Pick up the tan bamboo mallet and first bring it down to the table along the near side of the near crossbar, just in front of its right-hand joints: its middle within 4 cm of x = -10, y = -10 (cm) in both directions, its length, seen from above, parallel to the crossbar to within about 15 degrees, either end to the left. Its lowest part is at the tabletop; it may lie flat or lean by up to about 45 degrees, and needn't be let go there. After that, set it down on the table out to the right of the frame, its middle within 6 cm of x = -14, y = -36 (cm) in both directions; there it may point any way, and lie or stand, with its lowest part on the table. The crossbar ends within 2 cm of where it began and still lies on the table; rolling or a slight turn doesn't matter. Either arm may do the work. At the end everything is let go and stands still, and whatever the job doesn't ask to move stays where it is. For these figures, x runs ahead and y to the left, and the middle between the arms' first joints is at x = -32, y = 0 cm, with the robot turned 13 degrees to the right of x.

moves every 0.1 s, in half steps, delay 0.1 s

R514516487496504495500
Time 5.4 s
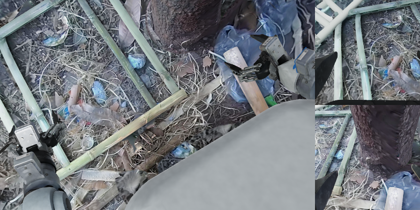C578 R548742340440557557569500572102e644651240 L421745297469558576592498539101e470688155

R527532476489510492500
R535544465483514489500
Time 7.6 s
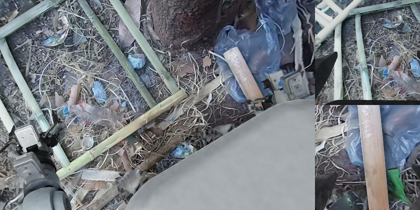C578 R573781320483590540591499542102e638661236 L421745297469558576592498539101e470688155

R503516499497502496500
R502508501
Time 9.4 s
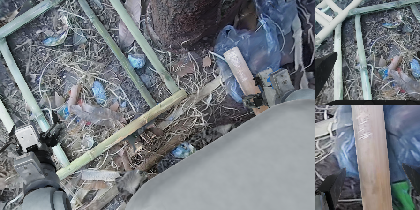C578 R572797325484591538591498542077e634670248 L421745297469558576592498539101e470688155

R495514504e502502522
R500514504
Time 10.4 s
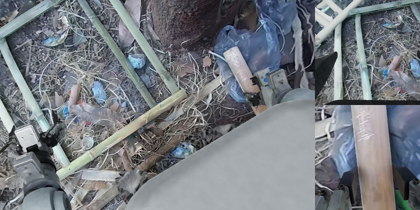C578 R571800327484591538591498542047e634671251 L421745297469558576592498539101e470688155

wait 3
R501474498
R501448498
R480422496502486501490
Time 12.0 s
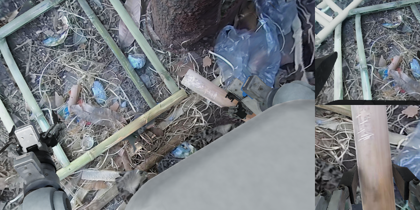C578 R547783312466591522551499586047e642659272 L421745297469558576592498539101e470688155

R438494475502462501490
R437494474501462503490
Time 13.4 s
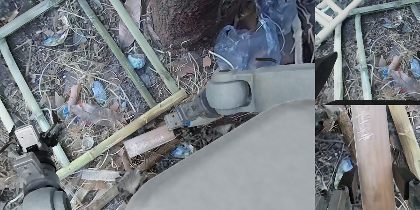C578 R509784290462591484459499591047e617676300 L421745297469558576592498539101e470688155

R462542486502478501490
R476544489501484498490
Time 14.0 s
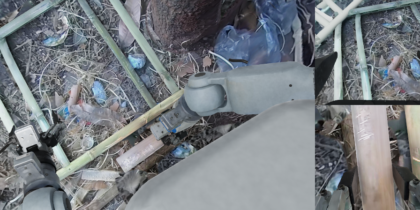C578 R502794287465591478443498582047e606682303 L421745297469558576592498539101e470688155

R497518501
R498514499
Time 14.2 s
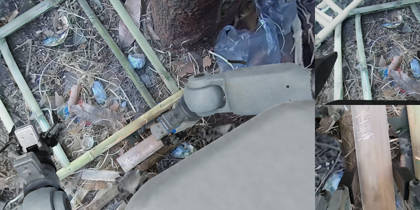C578 R501797287465591478443498582047e605683302 L421745297469558576592498539101e470688155

R498514499
R496510498
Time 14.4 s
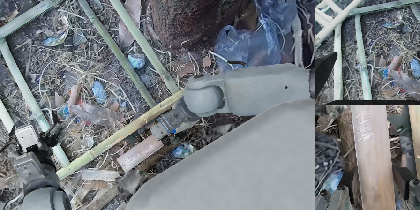C578 R502798287465591478443498582047e604683302 L421745297469558576592498539101e470688155

R496508498
R496506498
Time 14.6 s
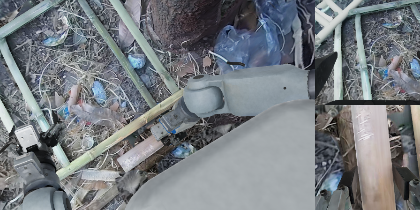C578 R502800287465591478443498582047e604684302 L421745297469558576592498539101e470688155

R498506499
R498504499e500508488
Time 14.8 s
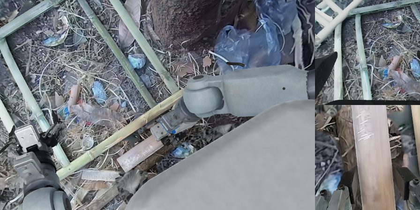C578 R501800287465591478443498582047e603684302 L421745297469558576592498539101e470688155

R498504499e500508488
R501504498
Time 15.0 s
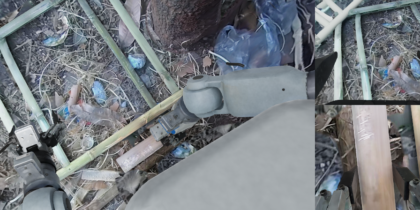C578 R501800287465591478443498582047e603685301 L421745297469558576592498539101e470688155

R504504500
R504504500
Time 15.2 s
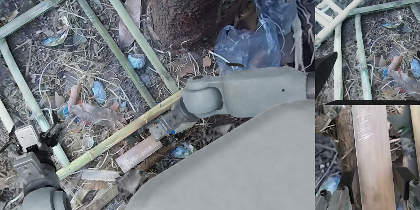C578 R500800287464591478443498582047e603685301 L421745297469558576592498539101e470688155

R504504500
R504504500
R504504500
R504504500
R504478500
R504452500
R514424512499510502490
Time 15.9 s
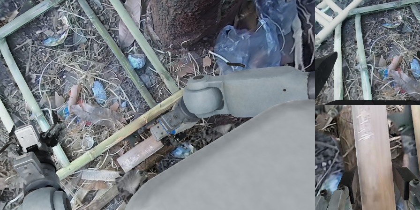C578 R502798287466591479443498582047e605684301 L421745297469558576592498539101e470688155

R521410523499520502490
R542436537501528503490
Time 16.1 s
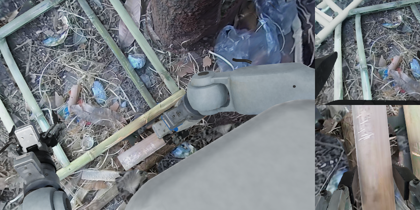C578 R504791289465592480448499585047e609681301 L421745297469558576592498539101e470688155

R544460536500532504490
R536482522500522500490
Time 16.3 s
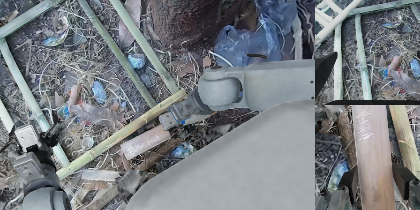C578 R508785293462591484457498590047e616676300 L421745297469558576592498539101e470688155

R536490526500522500490
R540490536501530503490
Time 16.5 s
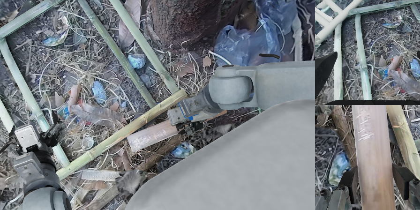C578 R512784295461591487465499594047e621674298 L421745297469558576592498539101e470688155

R538496530502522501490e533482473
R537496525500522500490e532484472
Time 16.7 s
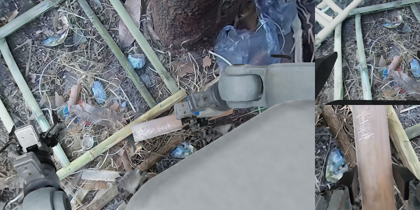C578 R517784299460591492475498597047e624672295 L421745297469558576592498539101e470688155

R543494533499530502490
R536496529500520500490
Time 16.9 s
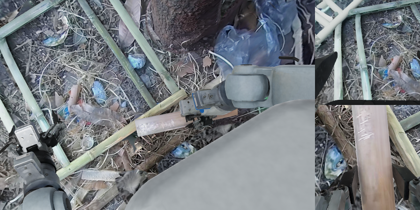C578 R520784301459591495483499599047e627670293 L421745297469558576592498539101e470688155

R538496530500520500490
R543494538501530503490
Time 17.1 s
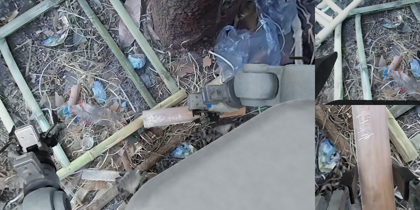C578 R524784304459591497491499600047e630668291 L421745297469558576592498539101e470688155

R540498531503522499490
R536496526500520500490
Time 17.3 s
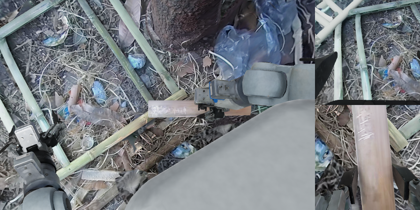C578 R529784308459591502501498600047e633666289 L421745297469558576592498539101e470688155

R542494535499530502490
R538496535502522501490
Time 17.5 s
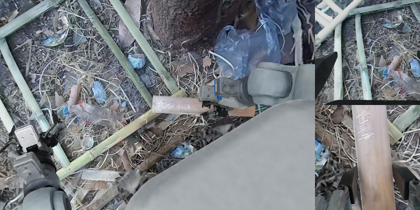C578 R532784310459591505510499600047e634664287 L421745297469558576592498539101e470688155

R538498530502520501490
R546496537502530501490e519472494
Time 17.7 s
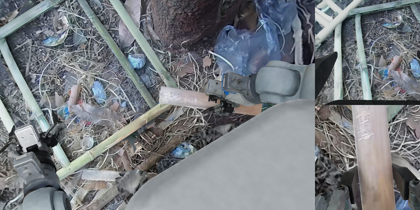C578 R536784313460591508518499598047e636662286 L421745297469558576592498539101e470688155

R540498531501522498490e514476503
R538502530501520498490
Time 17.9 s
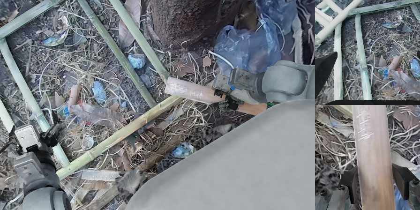C578 R541784317461591513528498596047e638660285 L421745297469558576592498539101e470688155

R545504538502528501490
R539506533502520501490
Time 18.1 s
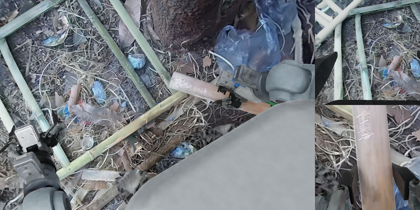C578 R544784320462591516535499593047e639658285 L421745297469558576592498539101e470688155

R532522525500516500490
R527532526500518500490
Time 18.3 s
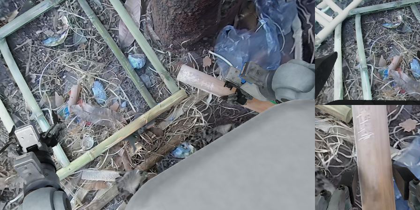C578 R548786322463591518542498591047e639658283 L421745297469558576592498539101e470688155

R531536526500518500490
R521522521502512501490
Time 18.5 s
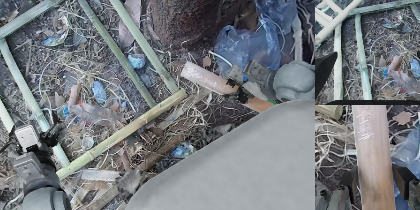C578 R551790325465591520547499588047e639660282 L421745297469558576592498539101e470688155

R509522512
R500522504
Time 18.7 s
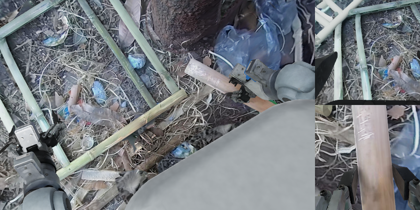C578 R553792326465591522550498586047e638661280 L421745297469558576592498539101e470688155

R496520503e491512509
R497516505e492508510
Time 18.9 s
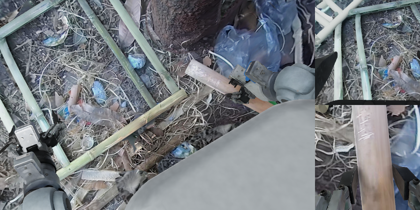C578 R553795326465591522551498586047e637663280 L421745297469558576592498539101e470688155

R498512508
R497512505
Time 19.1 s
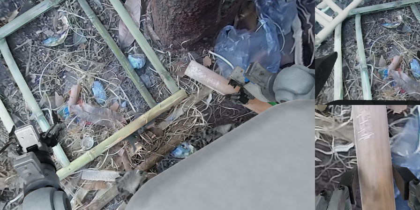C578 R553797326466591522551498586047e637664281 L421745297469558576592498539101e470688155

R494508503
R495506504
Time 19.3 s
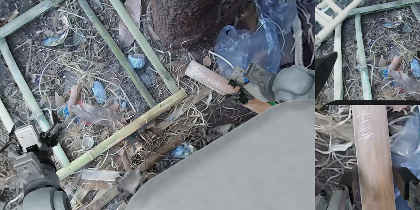C578 R553798326466591522551498586047e636665281 L421745297469558576592498539101e470688155

R497504505
R495504504
